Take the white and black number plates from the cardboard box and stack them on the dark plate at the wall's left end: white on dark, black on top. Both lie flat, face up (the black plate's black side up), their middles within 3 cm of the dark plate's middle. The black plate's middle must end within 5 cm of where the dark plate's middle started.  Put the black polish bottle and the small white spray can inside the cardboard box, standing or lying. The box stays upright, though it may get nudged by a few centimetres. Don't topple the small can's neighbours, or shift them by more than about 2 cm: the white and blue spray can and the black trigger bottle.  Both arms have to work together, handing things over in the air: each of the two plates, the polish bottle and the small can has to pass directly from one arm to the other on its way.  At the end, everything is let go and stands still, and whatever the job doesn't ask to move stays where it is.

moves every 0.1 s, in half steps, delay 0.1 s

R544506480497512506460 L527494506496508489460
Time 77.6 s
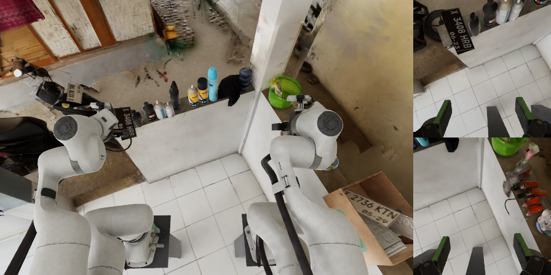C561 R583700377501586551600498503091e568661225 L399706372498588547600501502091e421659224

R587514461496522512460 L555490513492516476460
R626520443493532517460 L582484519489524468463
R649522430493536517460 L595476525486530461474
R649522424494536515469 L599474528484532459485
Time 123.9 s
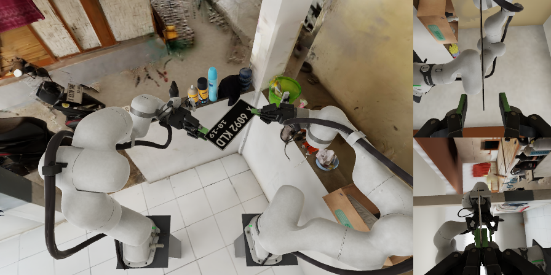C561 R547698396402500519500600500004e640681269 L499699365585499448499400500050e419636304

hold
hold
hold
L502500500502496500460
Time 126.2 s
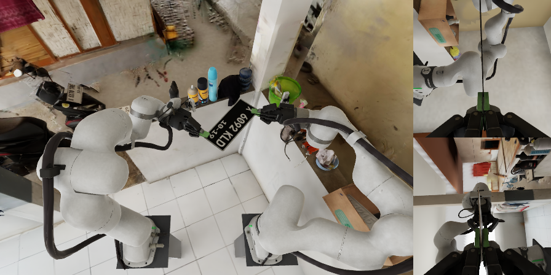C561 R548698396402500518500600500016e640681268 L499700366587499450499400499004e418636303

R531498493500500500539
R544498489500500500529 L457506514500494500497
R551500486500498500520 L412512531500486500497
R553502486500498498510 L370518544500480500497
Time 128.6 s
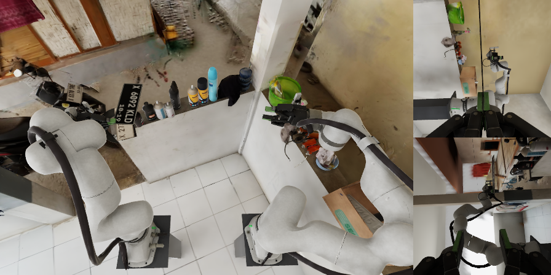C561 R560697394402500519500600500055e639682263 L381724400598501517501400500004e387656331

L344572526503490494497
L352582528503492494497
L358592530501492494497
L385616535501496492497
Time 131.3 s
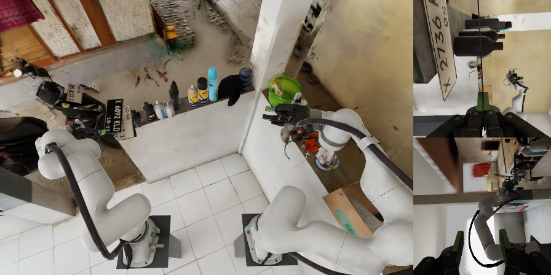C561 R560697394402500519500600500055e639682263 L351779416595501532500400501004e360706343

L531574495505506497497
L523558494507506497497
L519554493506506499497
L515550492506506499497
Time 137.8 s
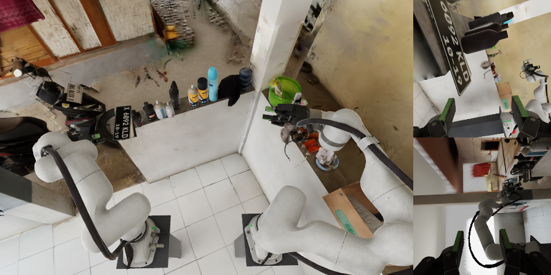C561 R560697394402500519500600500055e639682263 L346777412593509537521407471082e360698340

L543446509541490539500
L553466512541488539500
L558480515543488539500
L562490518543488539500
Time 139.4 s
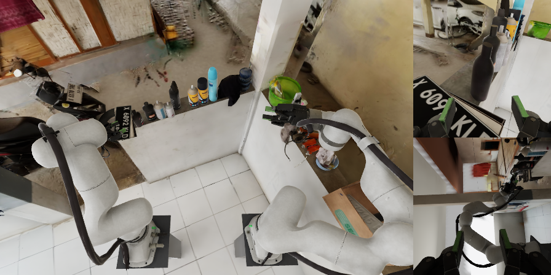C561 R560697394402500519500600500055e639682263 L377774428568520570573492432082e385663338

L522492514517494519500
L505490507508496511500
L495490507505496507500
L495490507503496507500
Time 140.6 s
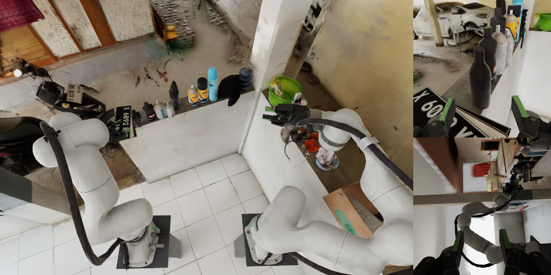C561 R560697394402500519500600500055e639682263 L379774428566520572574499433082e387661337

L499492508
L501494504
L502496502
hold
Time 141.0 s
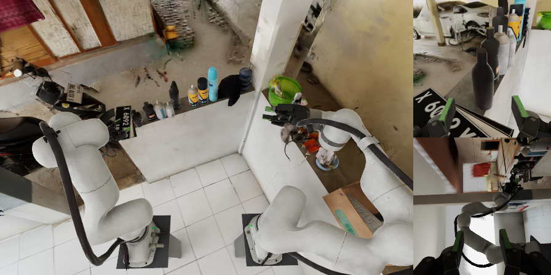C561 R560697394402500519500600500055e639682263 L379773429565521573574500433082e387660337

hold
hold
L515518519
L531536535
L531538535
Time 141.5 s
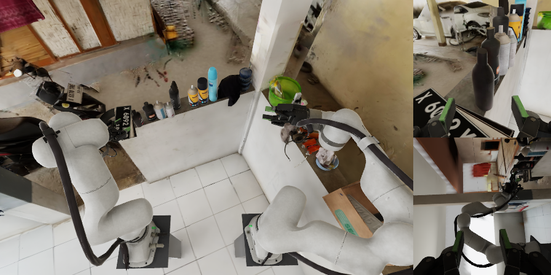C561 R560697394402500519500600500055e639682263 L380773431565521574575500434082e387661337

L536544542
L533546546
L523540544
L523536544
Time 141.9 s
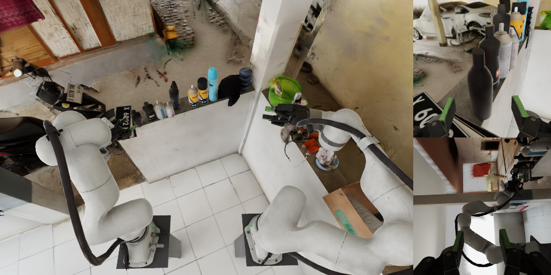C561 R560697394402500519500600500055e639682263 L386777436564520574576500434082e389663340

L522534544
L520530542e520534538
L513528534e521530534
L511528530
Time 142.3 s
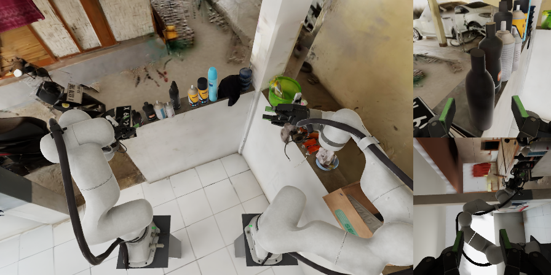C561 R560697394402500519500600500055e639682263 L390779440564520574576500435082e390664342

L508526526
L506524525
L506524525
L508524528
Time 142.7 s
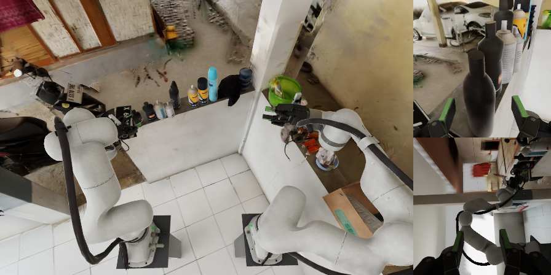C561 R560697394402500519500600500055e639682263 L391779441564520574576500434082e392665343

L508524528
L506524523e520526527
L503522519e516526525
L500522514
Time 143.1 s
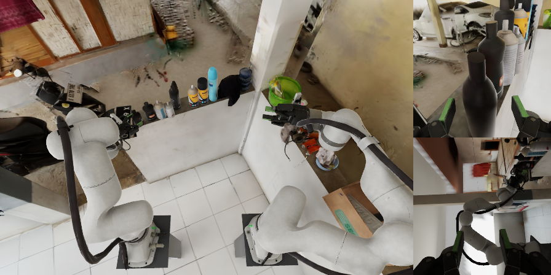C561 R560697394402500519500600500055e639682263 L393780443564520574576501435082e393666344

L498520512
L496518512
L496516512
L498514512
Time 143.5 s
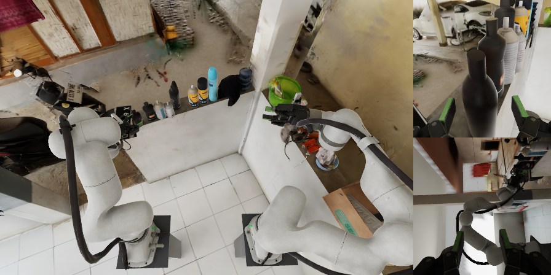C561 R560697394402500519500600500055e639682263 L392781444564521574575501434082e394667345

L501508508
L501504506
hold
hold
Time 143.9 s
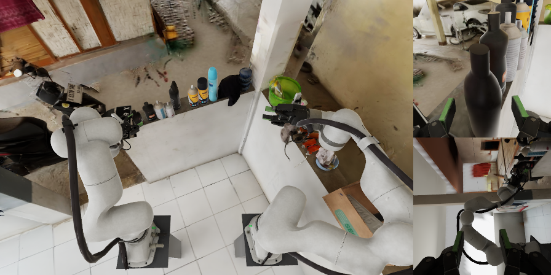C561 R560697394402500519500600500055e639682263 L392782445564522574575502434082e394668346

hold
hold
hold
hold
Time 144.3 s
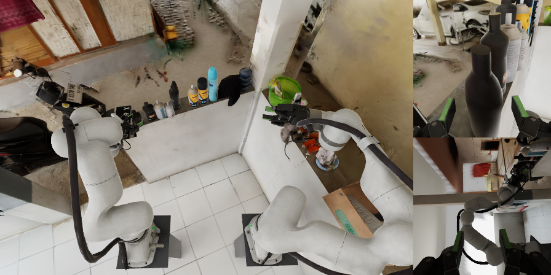C561 R560697394402500519500600500055e639682263 L392782445565521573575500434082e394668347

hold
hold
hold
hold
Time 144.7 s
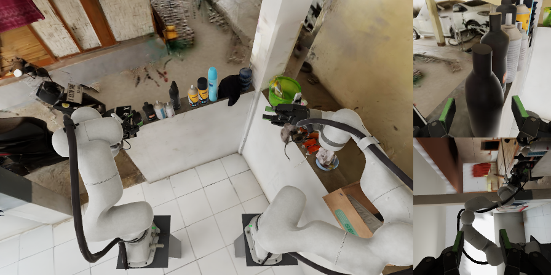C561 R560697394402500519500600500055e639682263 L392782445565521573575500434082e394669347

hold
L500498498500500500460
L500498498500500500460
L500498498500500500460
L500498498500500500460
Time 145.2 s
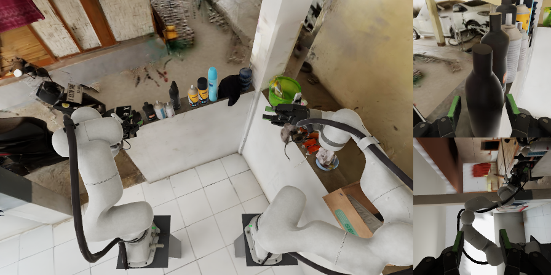C561 R560697394402500519500600500055e639682263 L392782445565521573575500434057e394669347

L500498498500500500460
L500500498500500500460
L500500498500500500460
L500500498500500500460
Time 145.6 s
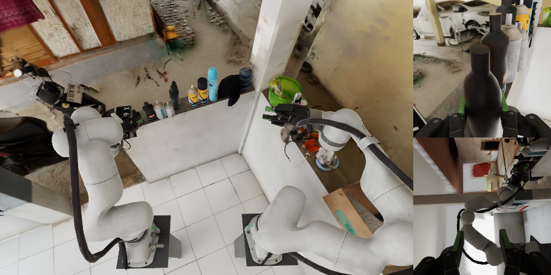C561 R560697394402500519500600500055e639682263 L392782445565520573575500434046e394669347

hold
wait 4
R489492506487506490500 L495476483
R478486513477514480500 L487450470
R467480519466520470500 L497430431500514500490
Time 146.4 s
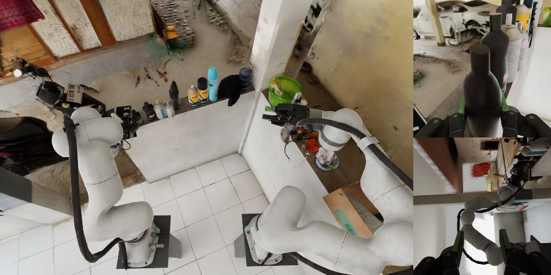C561 R559695394402502520502600498055e637679262 L391782444565521573575500434046e394668346

R462484522461526466500 L514412397500526500490
R460492524459528463500 L531406369500538500490
R463498529457528461500 L543406355500544498490
R465500529457530461500 L563406358500546498490
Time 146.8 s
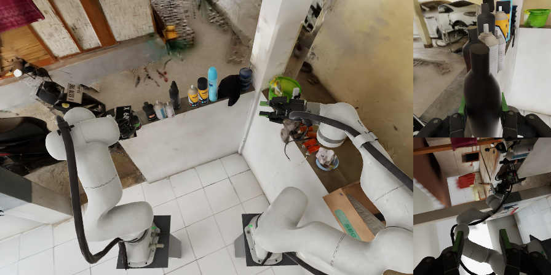C561 R552691395406522527517596479055e628668259 L394774429576522561562500422046e394662341

R469496532459530463500 L577408366502546498490
R471494532461530464500 L605410399502540498490
R472492534461530464500 L627412425504536501490
R476488537463532462500 L647418454504530501490
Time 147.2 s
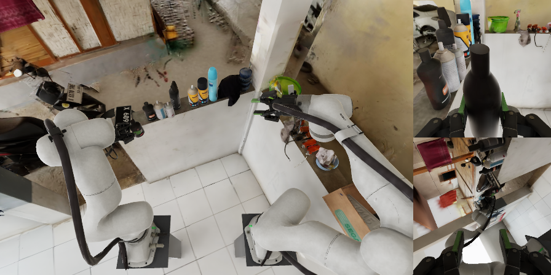C561 R545690396416544531529586458055e615655258 L405764413588521543544498410046e396654334

R478486539464532458500 L658422474504526501490
R478484537466530458500 L660428484502522502490
R478482537466530458500 L653434489501518504490
R479482533466528458500 L649436493501516506490
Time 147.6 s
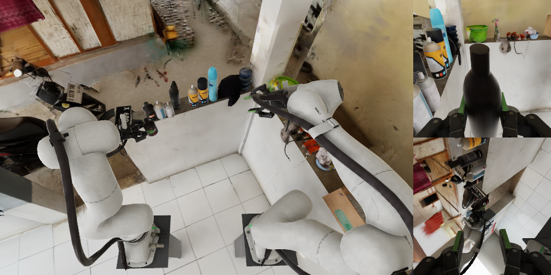C561 R539689399430564532537570439055e602646260 L429755411594519530530499405046e404648328

R479480531466528458500 L647434494501514504490
R479478529466528458500 L644434496501512504490
R477476529468528459500 L644434496501512504490
R475476531470528459500 L645436494501512504490
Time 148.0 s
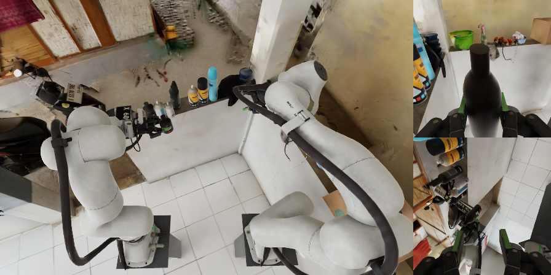C561 R533689401451584525541547422055e589639267 L454747411596519519519499402046e411644323

R475476531470528457500 L645436494501512504490
R475476531470528457500 L643438494501512504490
R473474532472528457500 L643438494503512505490
R471474532473528455500 L642438496503512505490
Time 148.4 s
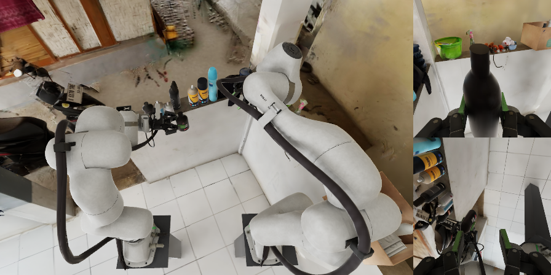C561 R528689402469594516540528412055e580635276 L474741409597519511512498401046e416642319

R470472534475528456500 L642436498504512503490
R468470534475528456500 L642436500504514503490
R468470536475526456500 L642438500504514503490
R479468533485520469500 L643438502504514503490
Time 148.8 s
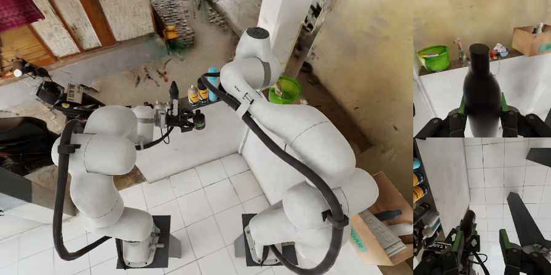C561 R523690402492600503532505406055e571633288 L496733407598519502502499400045e421641317

R489468533493514481500 L645438502502512502490
R500468526500508490500 L645440502502512502490
R507464517503506494500 L647442505502512502490
R506462511507504497500 L604460510502508502490
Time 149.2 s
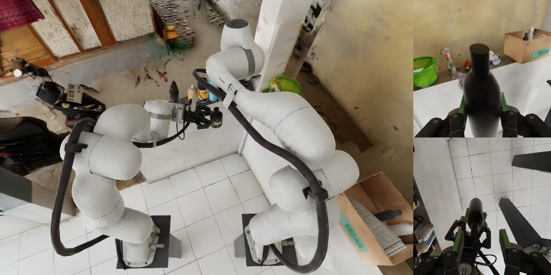C561 R521690405499600497528498404055e565634297 L517725404598520493493499400045e425641316

R507464507507502497500 L562476518
R505466505507502497500 L525490524
R505468505507502497500 L506496525
R505468505507502497500 L503494521
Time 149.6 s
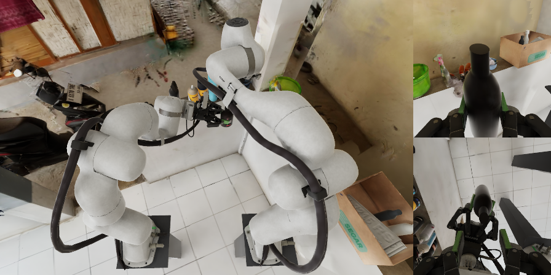C561 R521690406498600497528498404055e565634297 L525723404597520490490499400045e428642317

R505468505507502497500 L503492519
R505468505507502497500 L503490519
R505468505507502497500 L503488519
R504472503 L503488519
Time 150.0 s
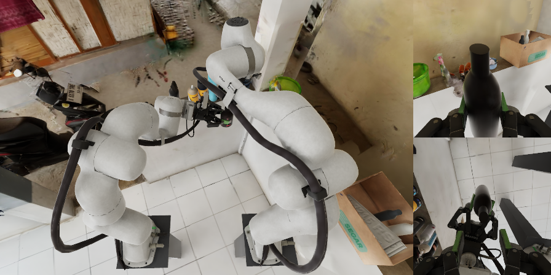C561 R521688406499600499528499404055e565634297 L525723404597520490490498400045e428642317

R502480500 L503490519
R500490498 L503490519
L503490519
L503490519
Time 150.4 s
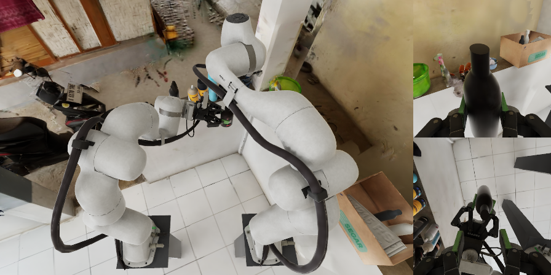C561 R521685407500600500527500404055e565634297 L525723404597520490490498400045e428642317

L503490519
L504490515
L505494509
L503498505
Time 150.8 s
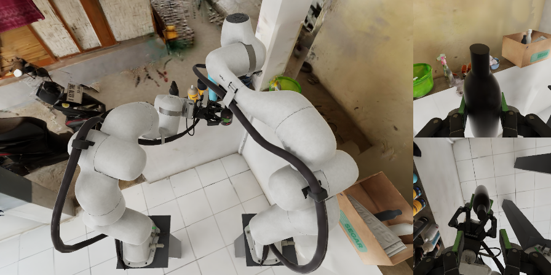C561 R521685407500600500527500404055e565634297 L525722406597521492492500400045e428642317

hold
hold
hold
hold
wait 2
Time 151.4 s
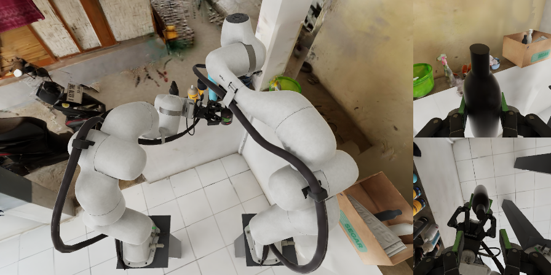C561 R521686406500600500527500404055e565634297 L525722406597521492492500400045e428642318

hold
hold
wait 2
R504524503500496500500
R507550505500492500500
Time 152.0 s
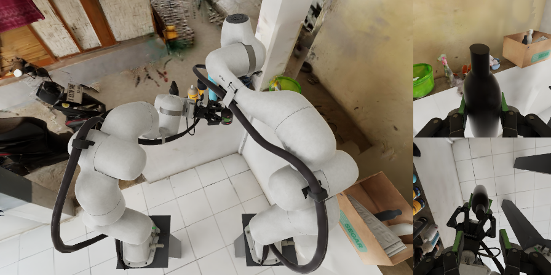C561 R522686406500600500527500404055e565634297 L525722406598521492492500400045e428642318

R507566507500490500500
R506570511502490502500
R507552509502492502500
R505542509504492503500
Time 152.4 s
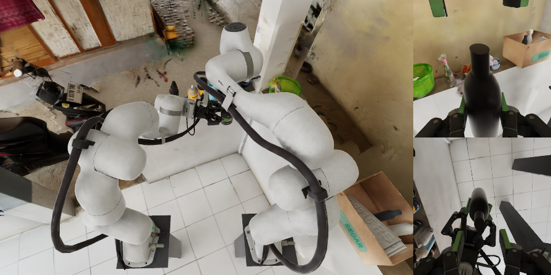C561 R522696406501600498529498404055e565634297 L525722406598521492492500400045e428642318

R503536509504494503500
R503532509504494503500
R503524507504494503500
R503520507504494503500
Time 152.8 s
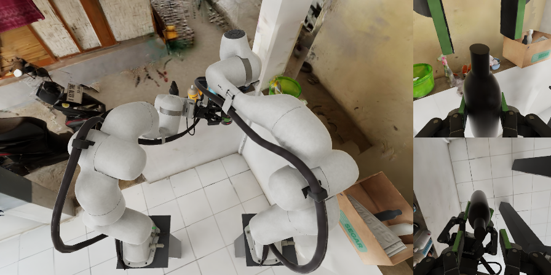C561 R522701406501600498529497404055e565634297 L525722406598521492492499400045e428642318

R503516509506494503500
R503518509506494503500
R503518507506494503500
R503518507504494503500
